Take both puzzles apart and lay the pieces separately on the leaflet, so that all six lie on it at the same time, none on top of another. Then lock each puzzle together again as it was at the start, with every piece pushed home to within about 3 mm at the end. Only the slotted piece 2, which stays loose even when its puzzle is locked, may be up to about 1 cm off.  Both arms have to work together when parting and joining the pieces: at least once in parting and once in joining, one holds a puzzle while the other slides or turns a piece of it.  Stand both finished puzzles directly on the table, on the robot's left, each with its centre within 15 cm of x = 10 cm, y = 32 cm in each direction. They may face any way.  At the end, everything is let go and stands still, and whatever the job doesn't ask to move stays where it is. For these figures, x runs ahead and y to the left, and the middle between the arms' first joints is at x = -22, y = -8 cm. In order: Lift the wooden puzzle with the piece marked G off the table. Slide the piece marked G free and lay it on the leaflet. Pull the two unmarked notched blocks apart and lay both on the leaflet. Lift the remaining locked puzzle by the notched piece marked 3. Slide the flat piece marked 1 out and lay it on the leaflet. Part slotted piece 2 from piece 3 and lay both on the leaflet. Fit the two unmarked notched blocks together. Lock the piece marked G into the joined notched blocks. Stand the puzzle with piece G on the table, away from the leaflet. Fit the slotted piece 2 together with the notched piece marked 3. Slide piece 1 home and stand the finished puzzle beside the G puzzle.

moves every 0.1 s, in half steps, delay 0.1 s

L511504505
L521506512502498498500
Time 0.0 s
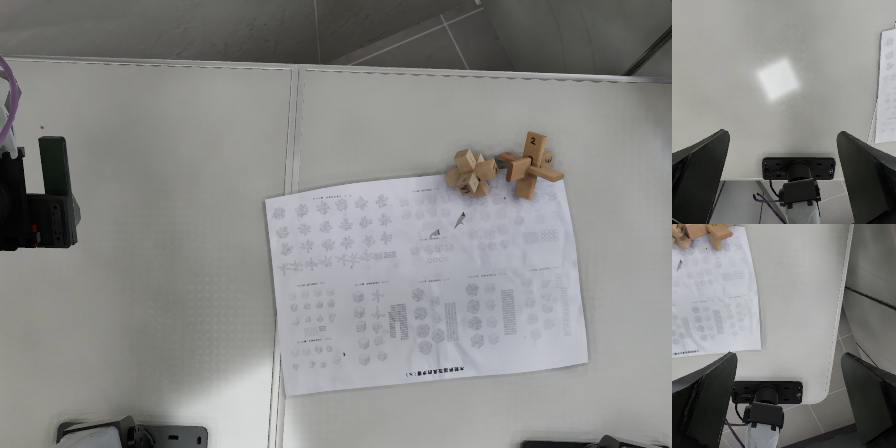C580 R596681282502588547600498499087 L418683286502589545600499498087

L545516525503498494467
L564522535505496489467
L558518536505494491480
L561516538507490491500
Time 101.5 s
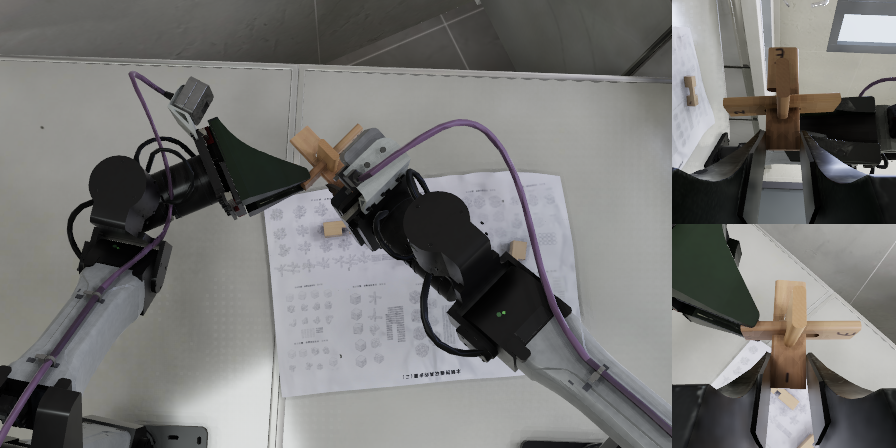C580 R496698300434537566570498571028 L487698299592502540501400503027

R501518492492496503490 L500494498
R501518492492496503490 L502494498
R501518492492496503490 L502496498
R501518492492496503490
R501518492494496503490
R501514494494496503490
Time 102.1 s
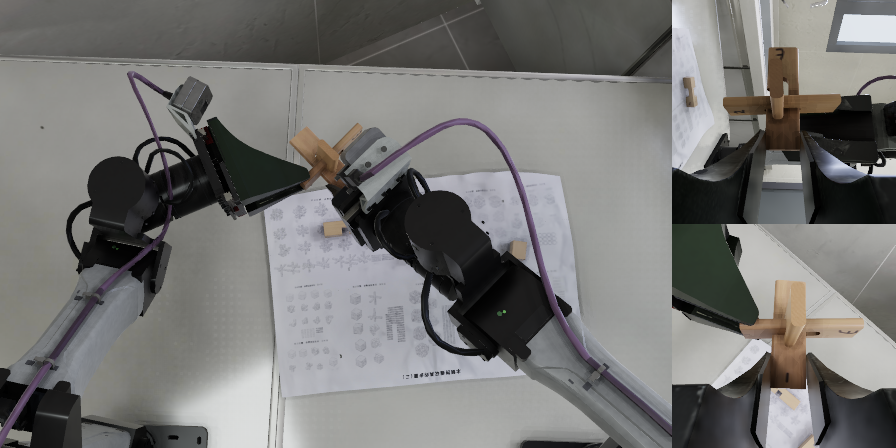C580 R496699299433537565569499572028 L487698299592502540501400503027

R501512494
R501508494
R501508494
R501508494
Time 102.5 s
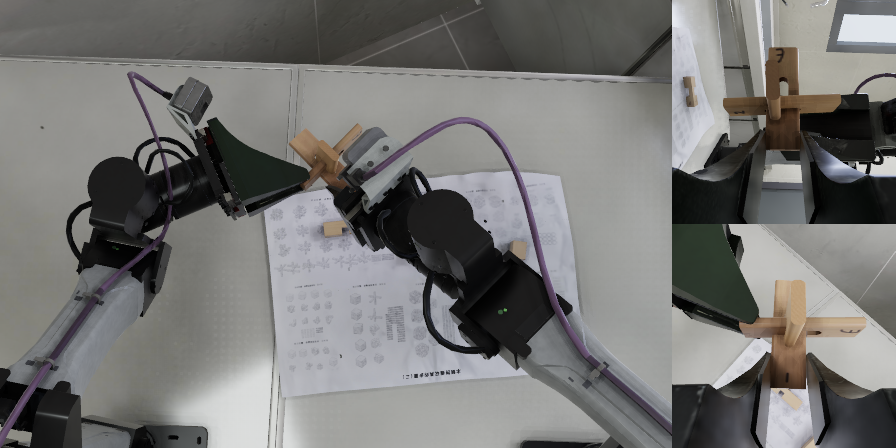C580 R495700299432537564569501573028 L487698299592502540501400503027

R501508494
R502508496
R502508496
R502508496
R502506496
R502506496
R502506496
R502506496
R502506496
R502504496
R502504496
R502502496
R502502496
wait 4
R502502498500500498490
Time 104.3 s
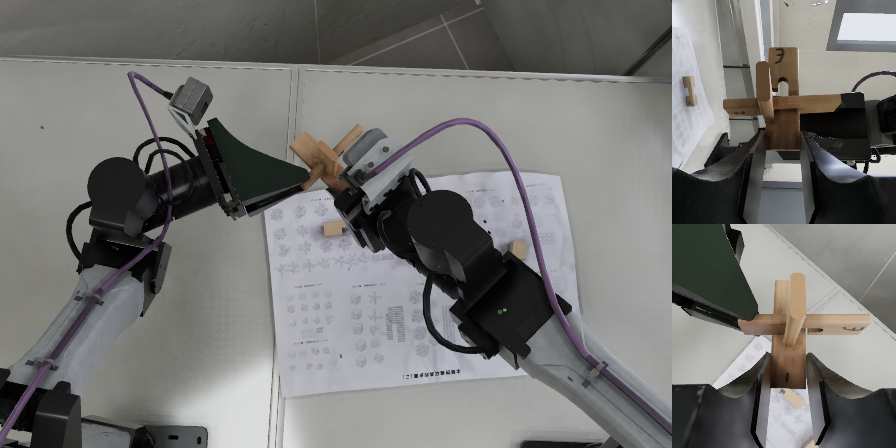C580 R496701299432538563569501573028 L487698299592501540501400502027

R502504500502500498490
R502514500504498496490
R502520502506498495490
R500530504508498495490
R498538504508498495490
R499526508508498495490 L496500504
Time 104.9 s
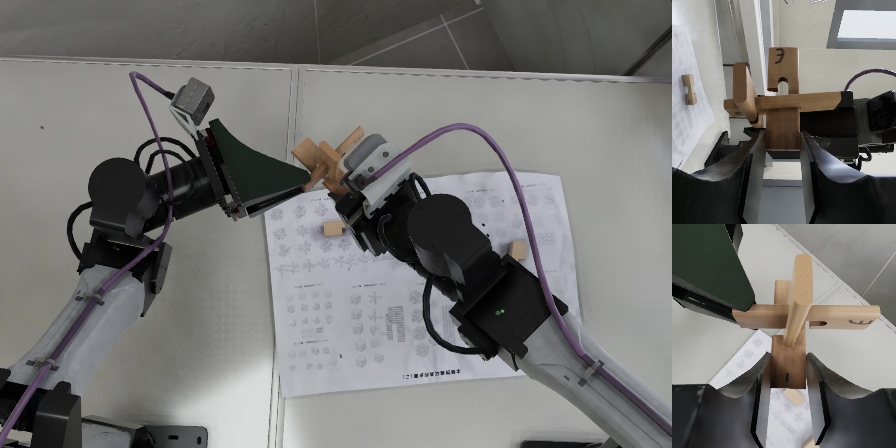C580 R496705298432538563568501573028 L488698298592501539501400502027

R497526510508498495490 L496500504
R497526510508500495490 L496500504
R497528510508500495490 L498500504
R497524510508500497490 L498500504
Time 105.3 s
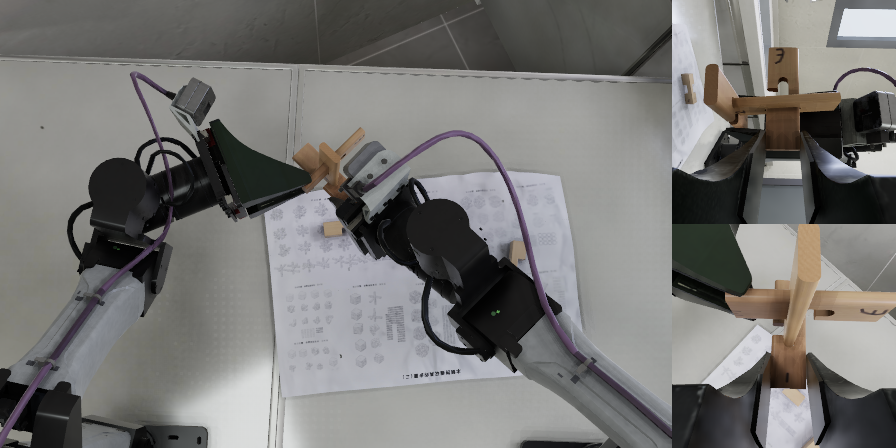C580 R496710298432539562568500574028 L488698298592501538501400502027

R497514512508500497490 L498500504
R495510513508500499490 L498500504
R494506515510500499490 L496502504
R494508515510502499490 L498502504
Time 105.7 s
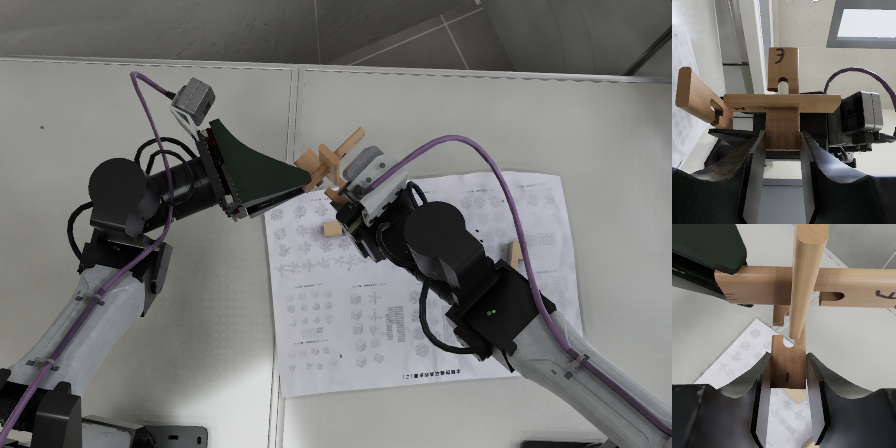C580 R496713297432540562567500574028 L488698298592501539501400502027

R496508515508502499490
R496504515508502499490
R495498513510502499490
R496494515510502499490
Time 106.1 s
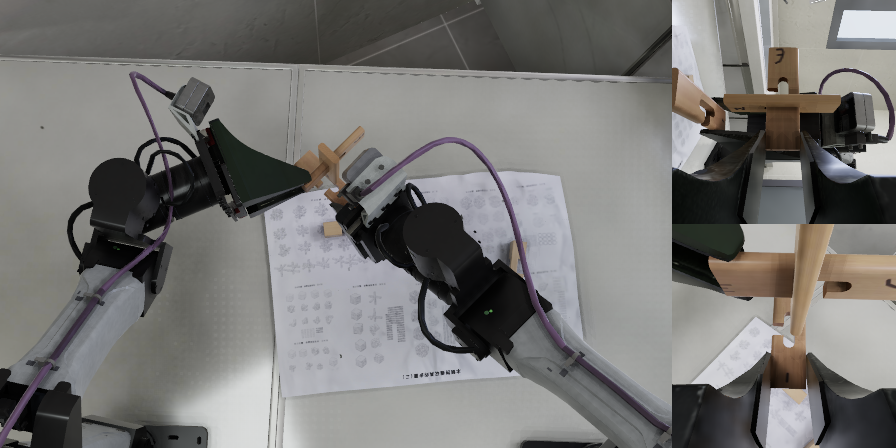C580 R496714297432540562567500574028 L488698299592501539501400502027

R495496513510502499490
R495494513508502499490
R495494513508502499490
R495494513508502499490
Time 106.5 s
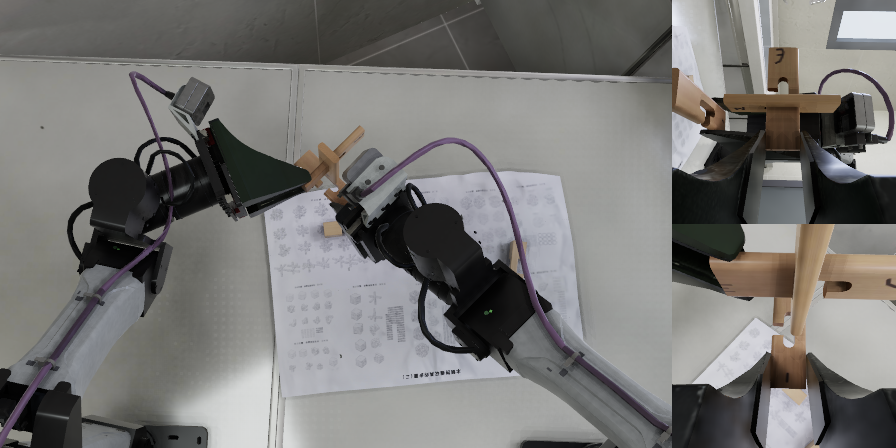C580 R496714297432540562567500574028 L488698299592501539501400502027

R495496513508502499490
R495496513508502499490
R495496513508502499490
R495494513508502499490
R495494513508502499490
R497496512508502499490
R497494512508502499490
R497496510508502499490
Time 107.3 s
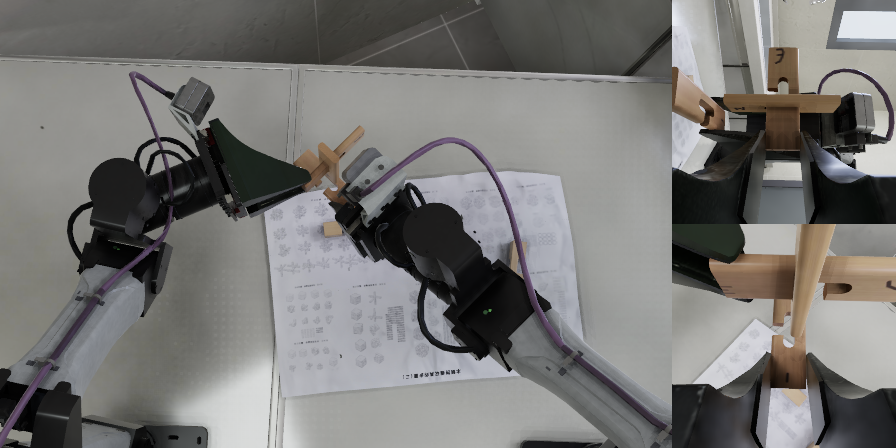C580 R496714298432539562567500574028 L488698299592501539501400502027

R499496510508502497490
R499498510506502497490
R499498510506502497490
R499498510506502497490
R499498510506502497490
R499498510506502497490
R499498510506502497490
R499498510506502497490
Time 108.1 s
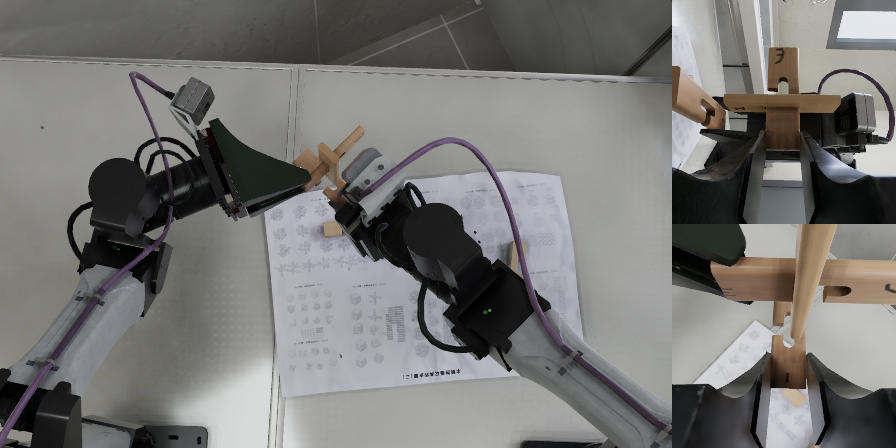C580 R496714298432539562567499574028 L488698299592501539501400502027

R499496508
R497492506
R499490506
R499490506
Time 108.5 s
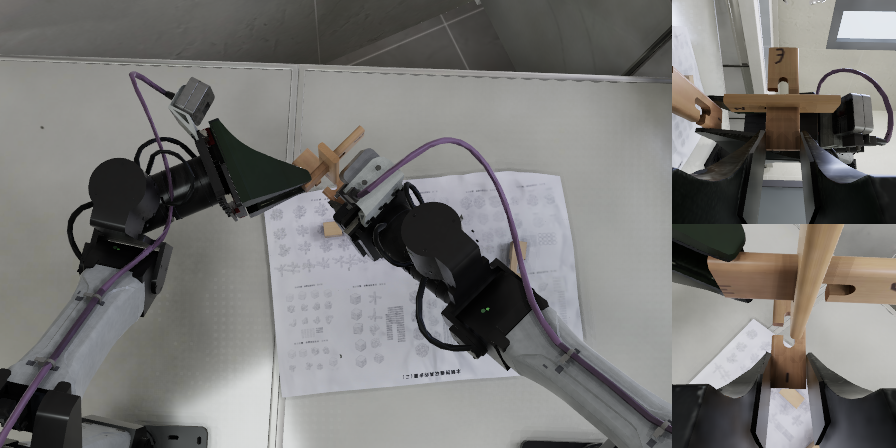C580 R496715298432539562567498575028 L488698299592501539501400502027

R498498504
R500504504502504502490
R512518501500512502490
R522534498496520500490
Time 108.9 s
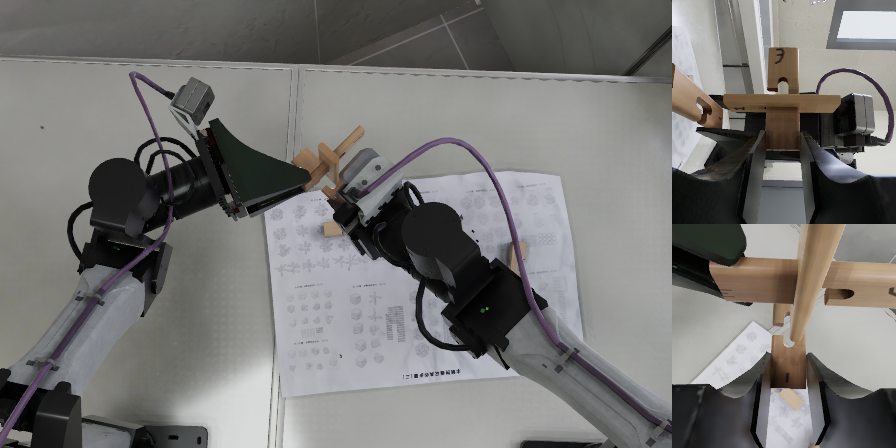C580 R496715299432538563567498574028 L488698299592501539501400502027

R539544492490532501490
R549540489488542503490
R559532487489552507490 L500500502502500502490
R567520487491558509490 L500502502507500505490
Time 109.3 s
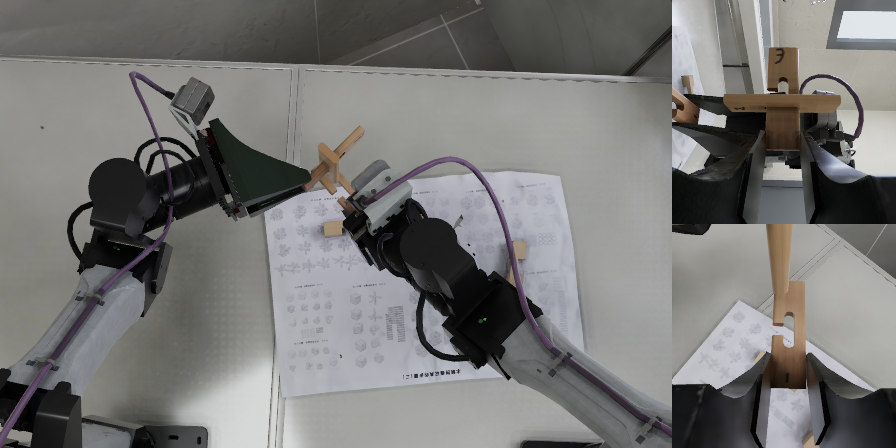C580 R503727296444546569577499564028 L488698299592501539501400502027

R573504488497562512490 L500502504515498512490
R577496489502564514490 L500502504526498517490
R583498489504566516490 L501500506537498524490
R585500489506566515490 L500496504545498529490
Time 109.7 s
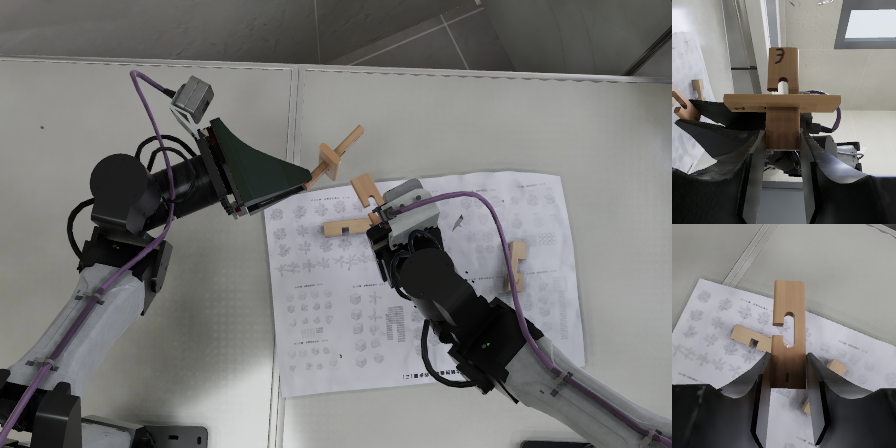C580 R513733292463549579591501542028 L488700300591504540507400495027

R589502486510566515490 L500492504550498533490
R589500486514566515490 L500494502552498536490
R591498484518566516490 L502498500551500539490
R593494484522566516490 L502502498551502539490
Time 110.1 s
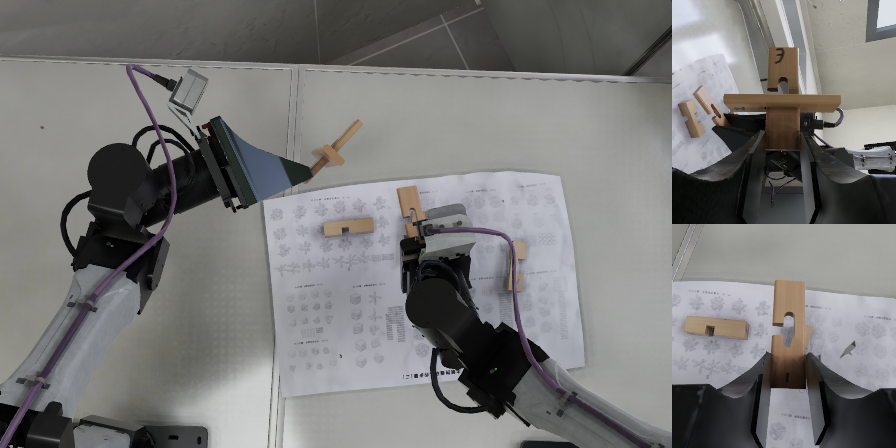C580 R525739288485547587599502516028 L488699301590509543522406474027

R595494483526564515490 L500502498549504539490
R591494484528560513490 L500502498549506539490
R567486491523546511490 L500500496538504530490
R555492492519538506490 L499498494538506530490
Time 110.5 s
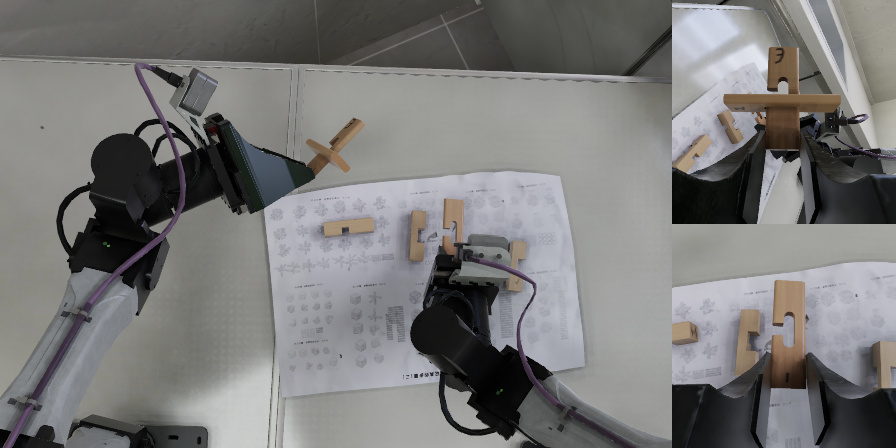C580 R537742285506540592600504492028 L488701302588515545537418456027

R547500493514530502490 L497496492536506530490
R543510489510524499490 L499490494533506525490
R537522490505518491490 L499488492535508526490
R529522491501514490490 L497490492535510526490
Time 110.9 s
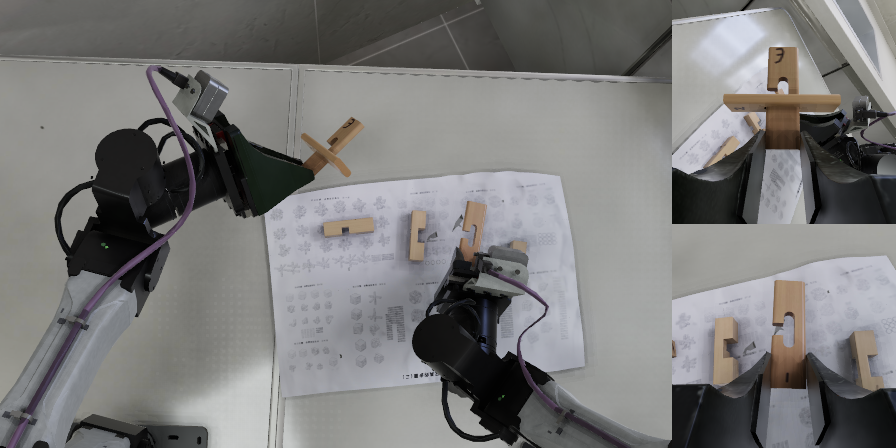C580 R541743284514536592598505483028 L487702302586521546546430445027

R523522491501512490490 L499488492533510525490
R521514492501510492490 L499486492526508519490
R519510492501508492490 L499486490531510523490
R519508494501508492490 L497486490537512528490
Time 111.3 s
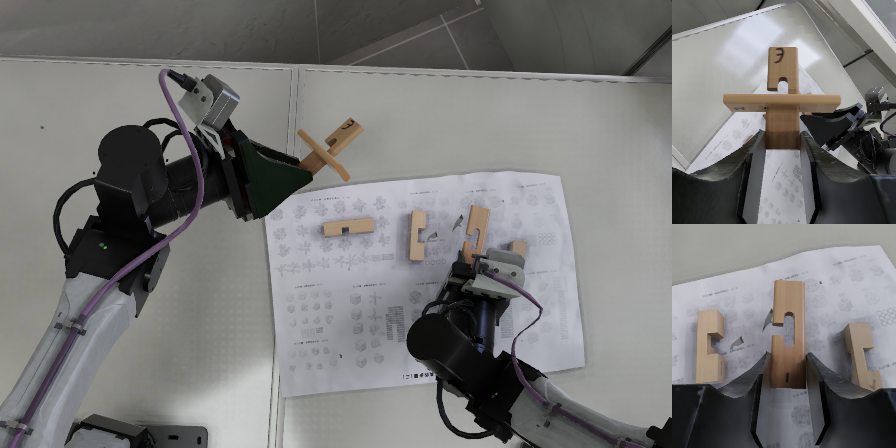C580 R542746284517537592598502481028 L486703302585525546551442437027

R519506494501508494490 L497482490544514533490
R519504494501508494490 L495482489546516537490
R517500494504508496490 L493484489547518539490
R517500494504508496490 L491488487547520539490
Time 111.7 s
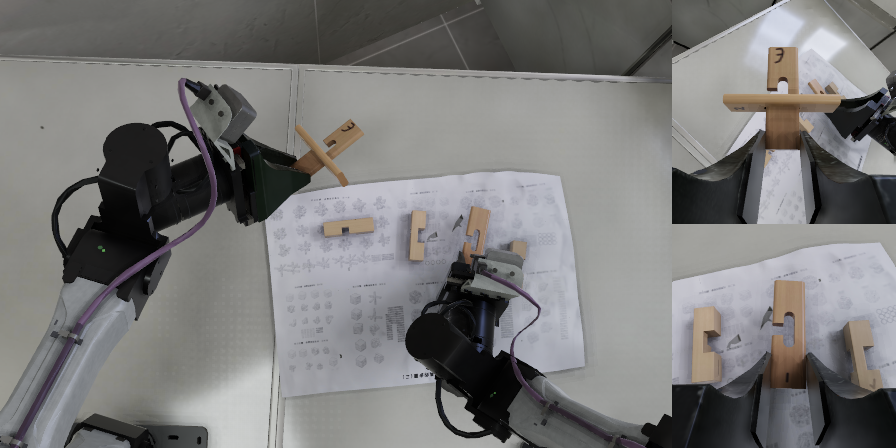C580 R542747284517537591598501481028 L486702302583530546555463425027

R517500494504508496490 L491490487545520539490
R517500494501508494490 L490490485543520540490
R517500494501508494490 L492488487536518532490
R517502494501506494490 L492486487531516527490
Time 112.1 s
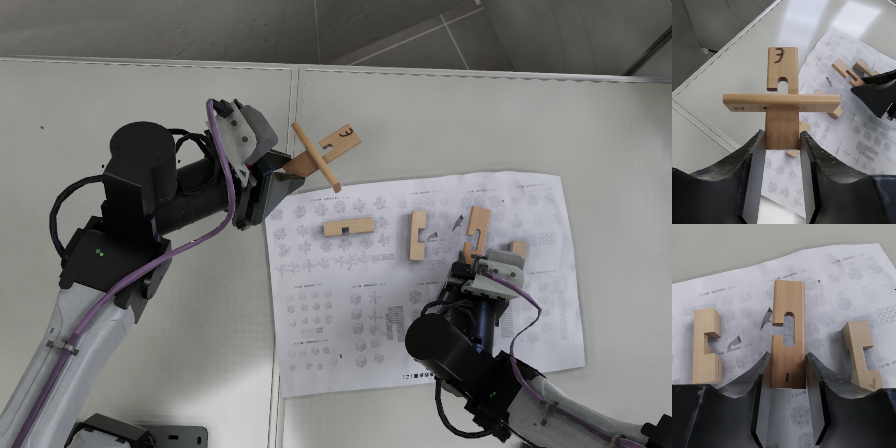C580 R542747284518536591598502480028 L484703302581537546553487416027

R515502494499506494490 L495486489522514518490
R515504492499504494490 L499484488517510512490
R515504492499504494490 L501480490513508507490
R515504494499504492490 L503480490510508503490
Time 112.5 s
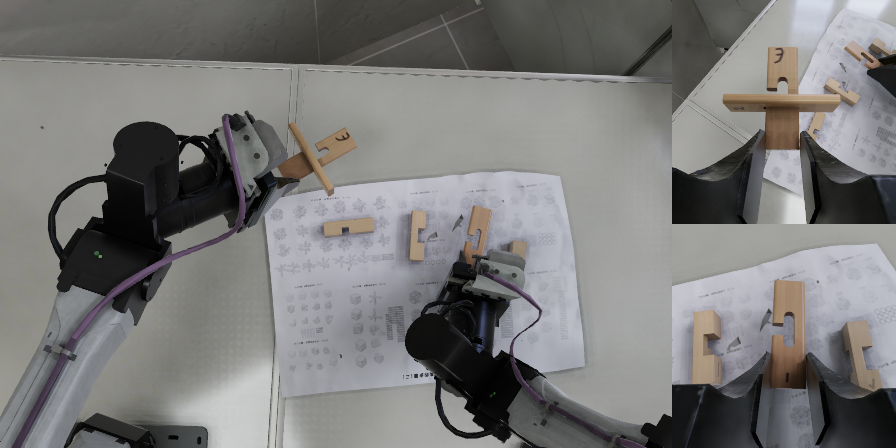C580 R543747284518536591598502480028 L483704301579540546551497414027

R513502494499504492490 L505478489510506501490
R513502494499504494490 L505476489508506501490
R513502494499504494490 L505476489508506499490
R513502494499504494490 L505476489508506499490
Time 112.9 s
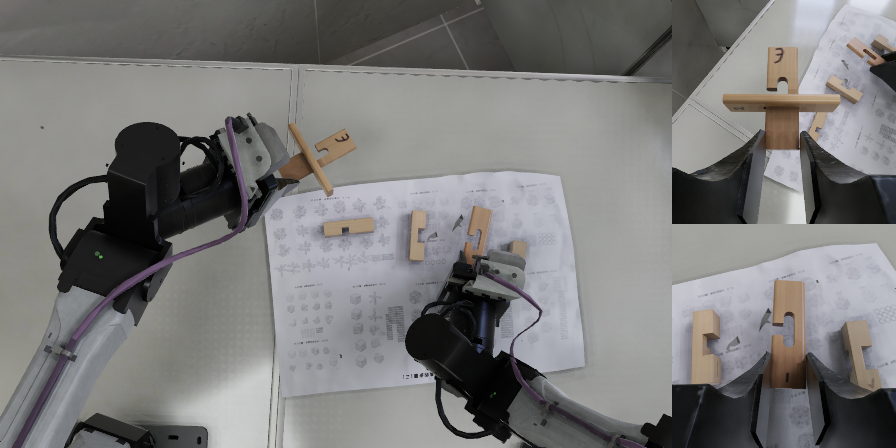C580 R543747284518536591598502480028 L483704301579541545551498414027

R513502494499504494490 L505476491508506499490
R513502494499504494490 L505476491508506499490
R513502494499504494490 L505476489508506499490
R511502495499504494490 L505476489508506499490
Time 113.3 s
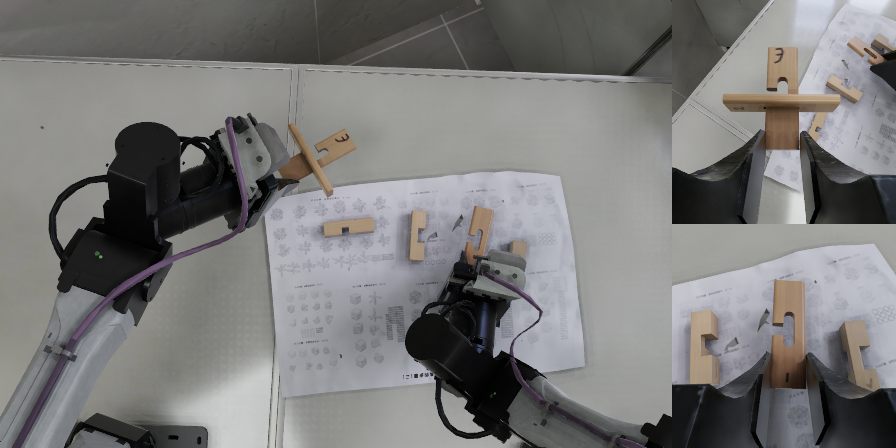C580 R543747284519536591598501479028 L483704301579541545551498414027

R508502495 L505476489508506499490
R506502495 L505476489508506499490
R504502498 L505476491508506499490
R504502498 L505478491506506499490
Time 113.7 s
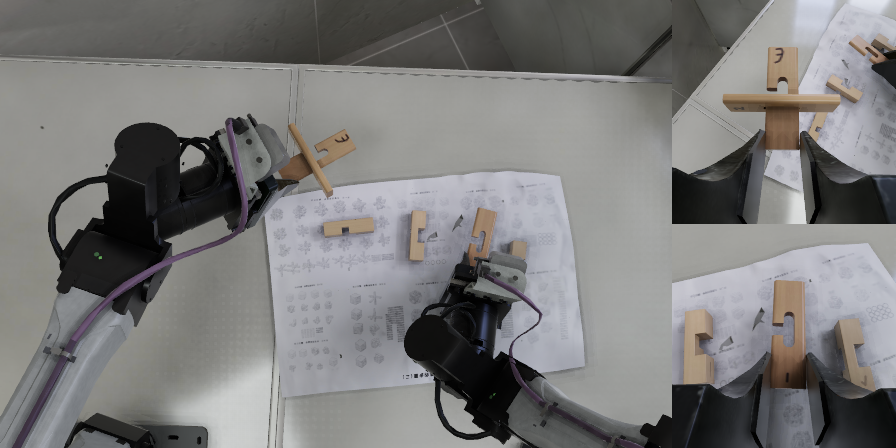C580 R544747283520536591598500478028 L483703301579540546550499414027

R504502498 L505484493504504498490
L505494493
L503496494
L503496494
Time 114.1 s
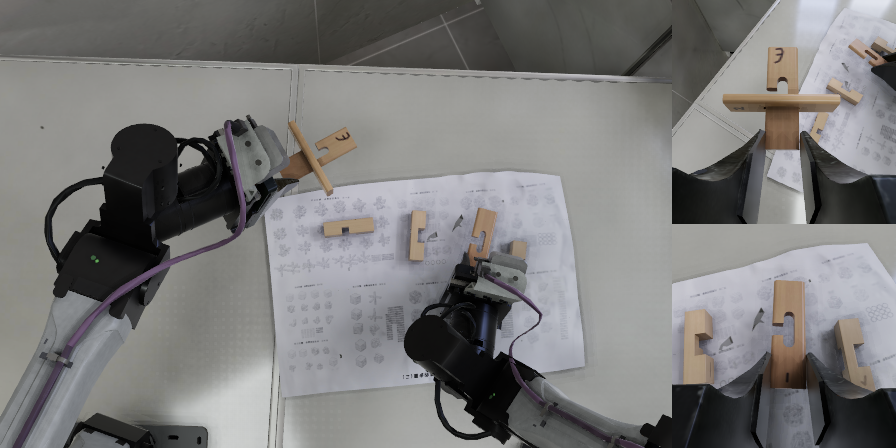C580 R544747283521535591598500478028 L483701301579540546550500413027

L503496494
L503496494
L503496494
L503496494
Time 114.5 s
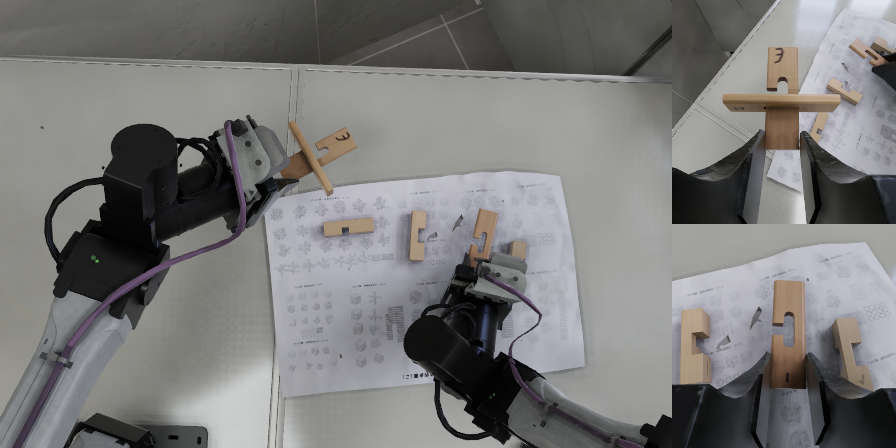C580 R544747283521536591597499478028 L483701301579540546550501413027

L503498494
L503500494
L504500496
L504502496
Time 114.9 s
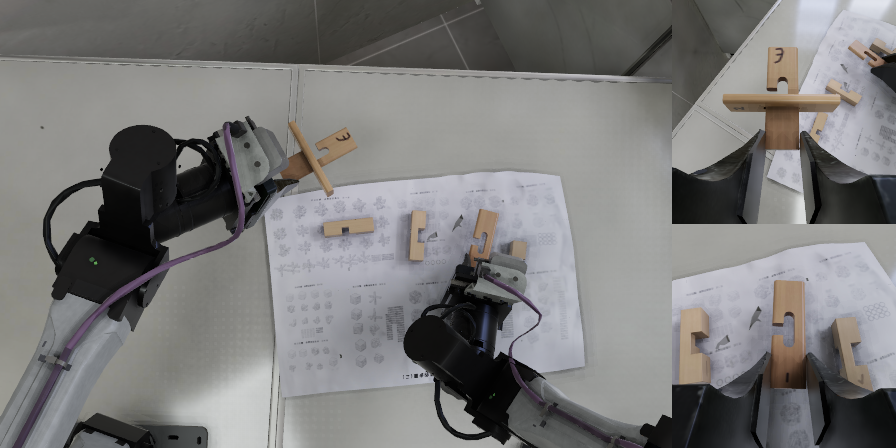C580 R544747283521536591597499478027 L483700301580539546549501413027

L504502496
L504502496
L504502496
L504502496
L504502498
L502502498
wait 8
R502508500498500498490
R504516498497500494490
R506522497495500492490
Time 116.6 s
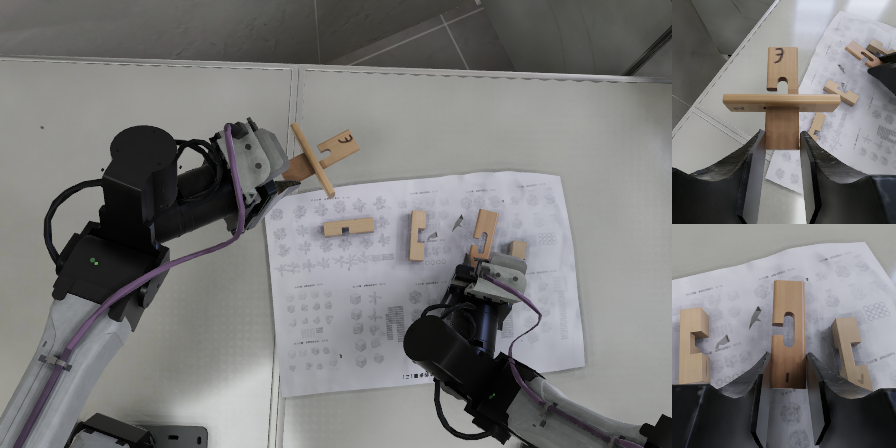C580 R545748283522536591597498478027 L484700300580539545549500413027

R506524497495500492490
R504518498495500494490
R504516500
R500512500
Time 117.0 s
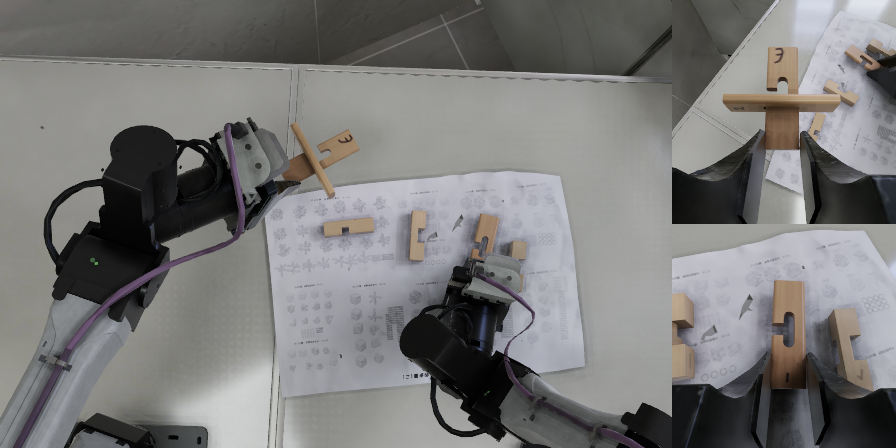C580 R546752282523538590597493478027 L484700300580539545549500413027

R500508500500500498490
R500506500
R500506500
R500506500498498500514
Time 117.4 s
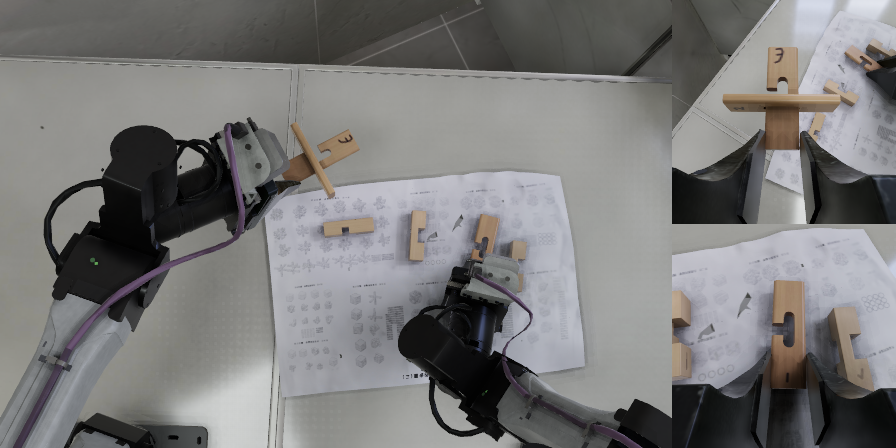C580 R546752282524537590597492477027 L484700300580539545549500413027

R500506500498498500513
R500506500498498500512
R498508500
R498508500
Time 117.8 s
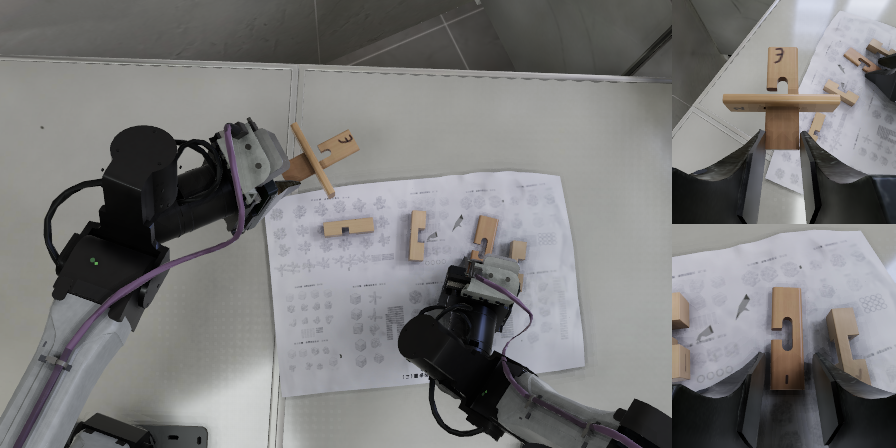C580 R546752282525536590597492477039 L484700300580539545549500413027

R498508500
R496500500498498504500
R494494503499498506500
R489474505504498514500
R483452510508496519500
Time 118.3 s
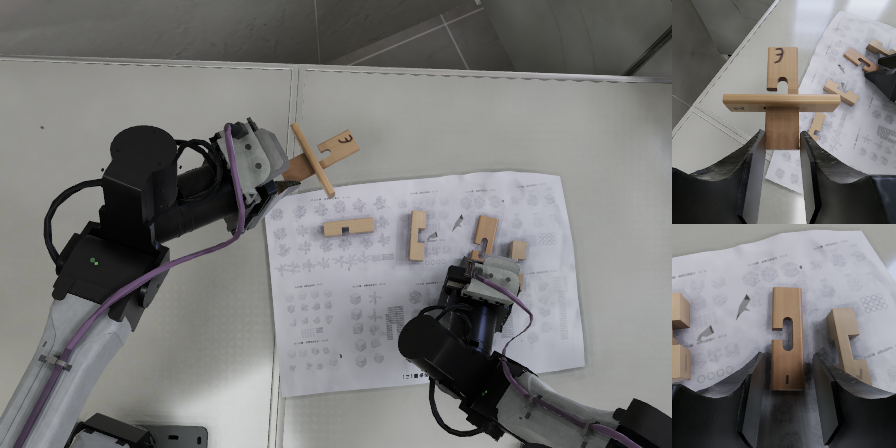C580 R546751282524536590597493477039 L484700300580539545549500413027

R475432513513496531500
R472426515514496537500
R465438514509492541514
R459448515505490546514
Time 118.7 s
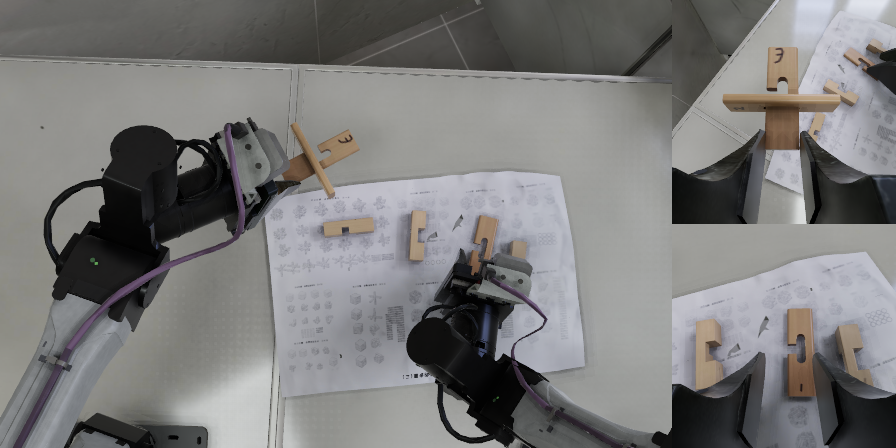C580 R542742284518532593597509478045 L484700300580539545549500413027

R451458515500488552508
R446462520498486557500
R438460521497484561500
R430454522497482565500
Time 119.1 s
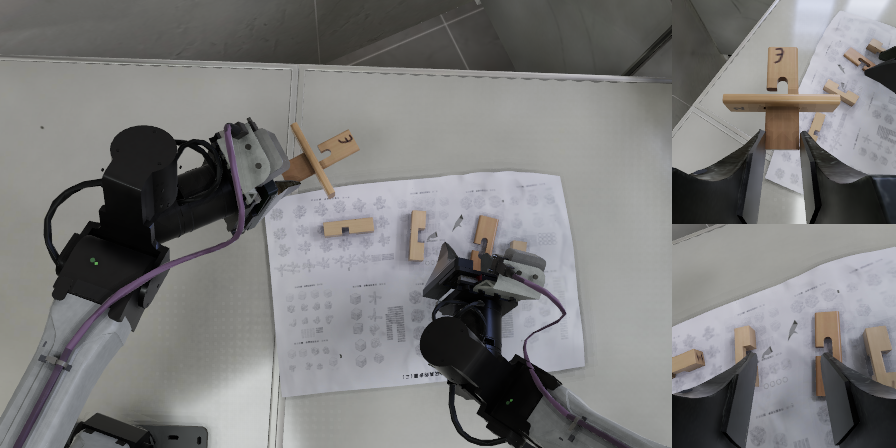C580 R538739285507537593594528482053 L484700300580539545549500413027

R424444523500480568500
R418432525500478572500
R417422527502478574500
R414414526502476576500
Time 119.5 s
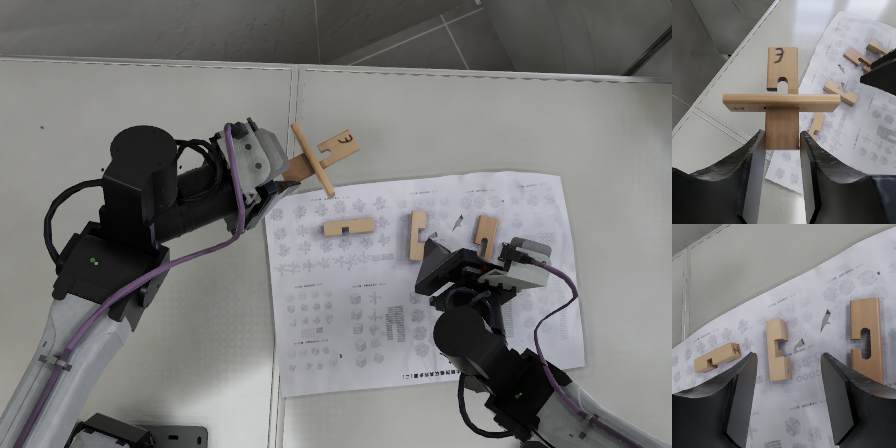C580 R531738286492541591586549485053 L484700300580539545549500413027

R414406524504476576500
R414400524504474576500
R416392521506472574500
R418388521506472574500
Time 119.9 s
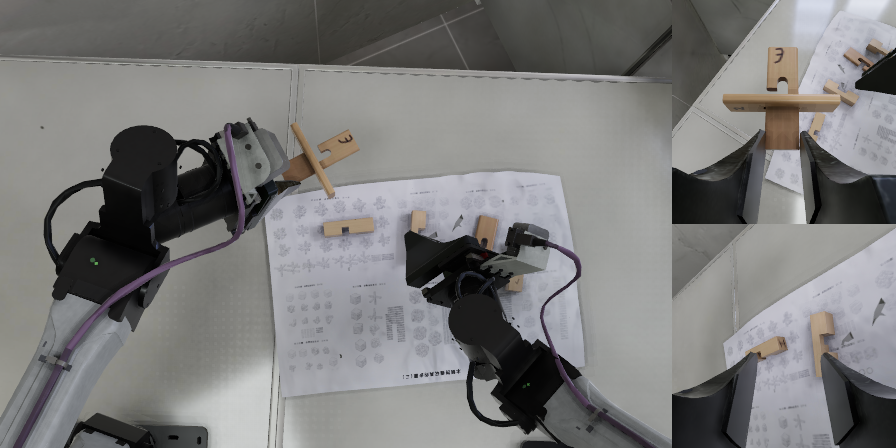C580 R523734288474540588570570488053 L484700300580539545549500413027

R419384517506470574500
R421380515506468574500
R423380513506466572500
R425382510506464570500
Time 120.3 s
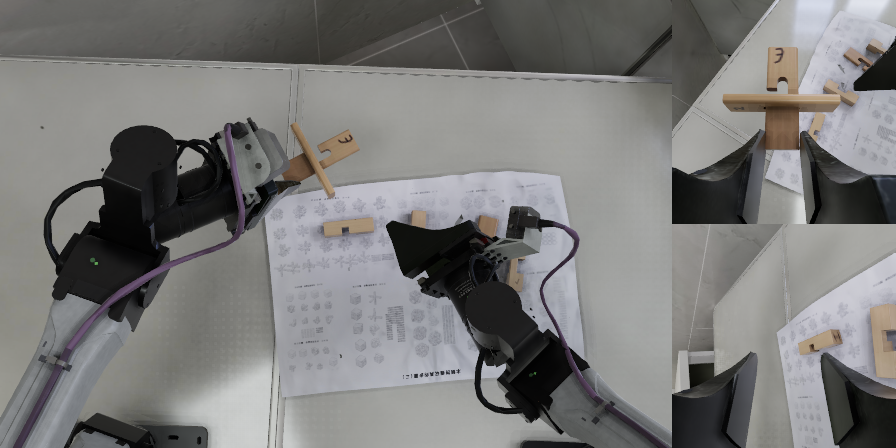C580 R516725290457533584549587492053 L484700300580539545549500413027

R428382506506462568500
R432378504507460566500
R436374501509458563500
R438374501509458561500
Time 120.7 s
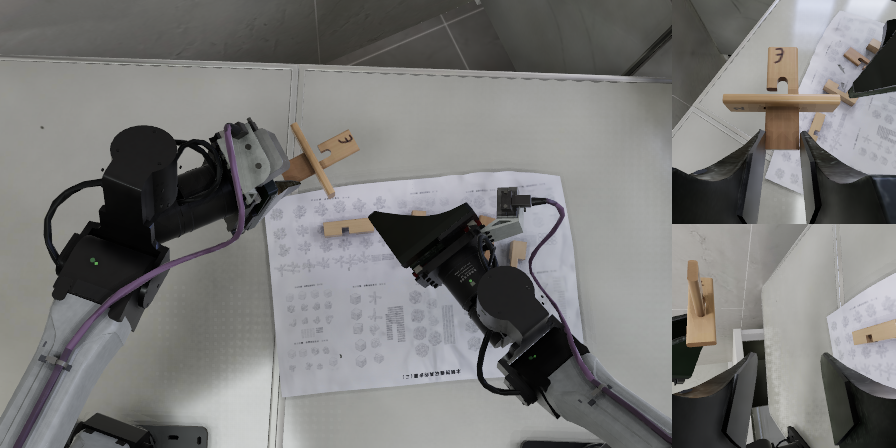C580 R508718291440523576527596493053 L484700300580539545549500413027

R442384500510462553500
R446392502511466545500
R456408503514472535500
R468420506515480527500
